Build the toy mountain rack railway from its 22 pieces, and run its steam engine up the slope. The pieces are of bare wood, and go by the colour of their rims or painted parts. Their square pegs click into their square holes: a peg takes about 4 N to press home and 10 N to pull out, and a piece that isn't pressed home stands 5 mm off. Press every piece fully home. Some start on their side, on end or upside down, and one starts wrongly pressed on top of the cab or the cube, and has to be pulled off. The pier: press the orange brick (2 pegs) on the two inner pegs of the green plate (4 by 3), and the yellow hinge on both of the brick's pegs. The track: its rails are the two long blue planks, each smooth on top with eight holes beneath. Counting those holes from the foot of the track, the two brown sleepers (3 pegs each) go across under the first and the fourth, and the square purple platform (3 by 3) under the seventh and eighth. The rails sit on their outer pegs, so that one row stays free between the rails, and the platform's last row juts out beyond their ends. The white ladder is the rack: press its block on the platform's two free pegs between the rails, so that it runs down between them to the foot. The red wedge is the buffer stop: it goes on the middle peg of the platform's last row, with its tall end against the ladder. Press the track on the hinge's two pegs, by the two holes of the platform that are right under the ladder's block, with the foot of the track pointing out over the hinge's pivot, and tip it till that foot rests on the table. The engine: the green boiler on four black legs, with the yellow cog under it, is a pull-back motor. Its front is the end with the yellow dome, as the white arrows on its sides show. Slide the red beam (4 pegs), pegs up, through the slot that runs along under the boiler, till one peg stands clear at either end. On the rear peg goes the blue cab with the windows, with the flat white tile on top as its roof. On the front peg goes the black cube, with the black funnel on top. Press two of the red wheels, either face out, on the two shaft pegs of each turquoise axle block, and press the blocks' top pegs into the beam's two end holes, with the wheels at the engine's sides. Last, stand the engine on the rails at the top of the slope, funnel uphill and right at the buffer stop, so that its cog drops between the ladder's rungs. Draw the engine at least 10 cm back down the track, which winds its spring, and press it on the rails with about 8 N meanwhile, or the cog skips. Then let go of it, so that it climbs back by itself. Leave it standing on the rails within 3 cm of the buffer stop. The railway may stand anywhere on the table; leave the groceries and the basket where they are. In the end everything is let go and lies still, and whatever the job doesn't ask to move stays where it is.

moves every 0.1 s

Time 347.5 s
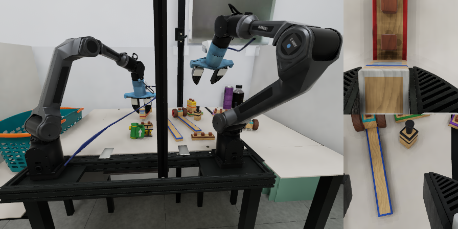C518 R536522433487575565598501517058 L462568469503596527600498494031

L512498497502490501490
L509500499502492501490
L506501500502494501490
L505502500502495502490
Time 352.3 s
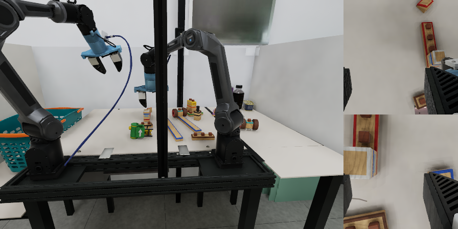C518 R474558464496593536599499513058 L431512448514578561599485498058

R465516516503507503500 L467500475503499502500
R478511510503504502500 L468503473503499503500
R490505505 L469505472503499503500
R499501502 L471507472502499503500
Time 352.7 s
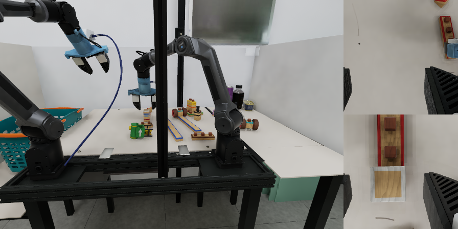C518 R467561467495592538600502508058 L419512439510576564599488499058

L472510472502499504500
L474512471502499504500
L476512473502498504500
L484509481502499503500
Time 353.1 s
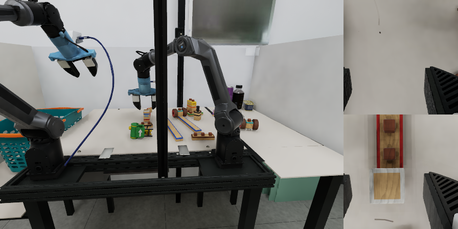C518 R467561468496592539600501508058 L410515430505574567600493500058

L489511486501500502500
L491512488500500502500
L492513489499500502500
L493511491500500502500
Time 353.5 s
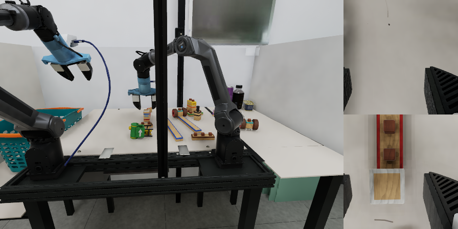C518 R467561468496592539600501508058 L407519425502575567600496500058

L495509493
L496508494500500501500
L496507495
L496506495500500501500
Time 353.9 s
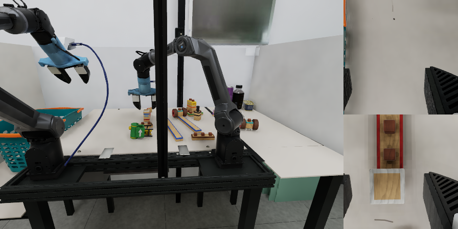C518 R467561468496592539600501508058 L405521423501575566600499500058

L497506495
L498506496
L499505497
L500503499
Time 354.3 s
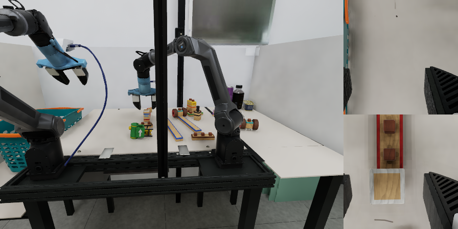C518 R467561468496592539600501508058 L404522422500575566600500500058

L501502500
L501502500
L501502500
L501502500
hold
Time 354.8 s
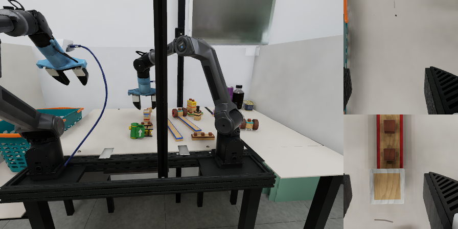C518 R467561468496592539600501508058 L404522422501575566600499500058

hold
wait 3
R500508501
R500514502500501500500
R500517502
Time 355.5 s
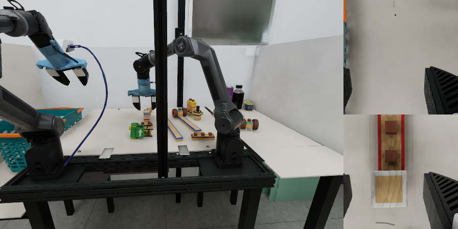C518 R466563468496592540600501508058 L404523422501575566600499500058

R501515501
R502513500
R502511500
R502511500
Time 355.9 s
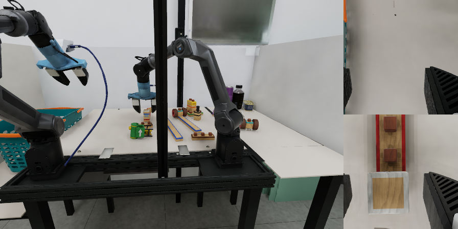C518 R466567468496592540600501508058 L404523422501575566600499500058

R502512500
R503512500
R503512500
R502509500
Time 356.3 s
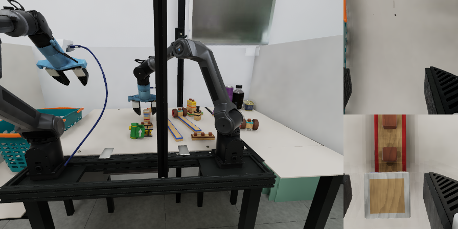C518 R466569468496592540600501508058 L404523422501575566600499500058

R503506500
R503504500
R503503500
R503503500
R503503500
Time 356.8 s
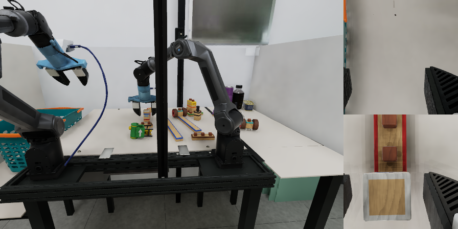C518 R466570468496592540600501508058 L404523422501575566600499500058

R503502499
R502501499
hold
hold
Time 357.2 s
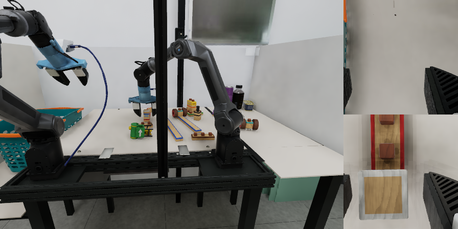C518 R467571468496592539600501508058 L404523422501575566600499500058

hold
R500499500500500500460
R500499500500500500460
R500499500500500500460
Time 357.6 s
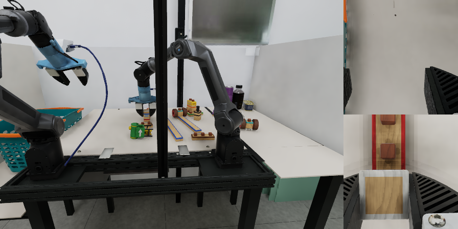C518 R467571468496592539600501508031 L404523422501575566600499500058

R500499500500500500469
R500499500500500500469
R500499501500500500469
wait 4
R501482501501500502490
R502464501503500504490
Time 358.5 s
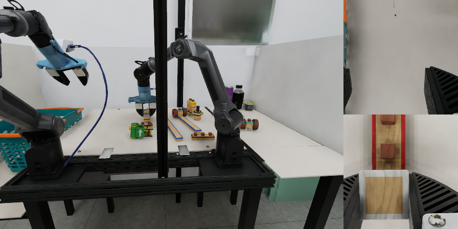C518 R467571468496592539600501508031 L404523422501575566600499500058

R509447504505497506490
R515436507506494508490
R528440511506492506490
R540450513505491503490
